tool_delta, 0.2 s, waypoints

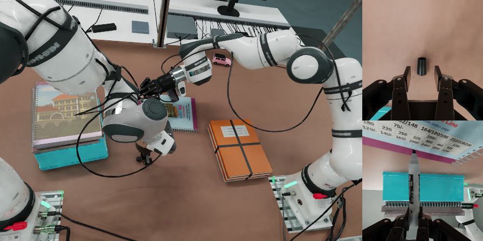R -59 742 680, -85 34 -41, 43 0 -90, 16. L -4 814 433, -5 99 12, 30 13 -94, 41. Camera 865, 15 78 61, 98 -18 0

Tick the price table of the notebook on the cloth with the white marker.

R498502499499500500484 L517478456516503502538
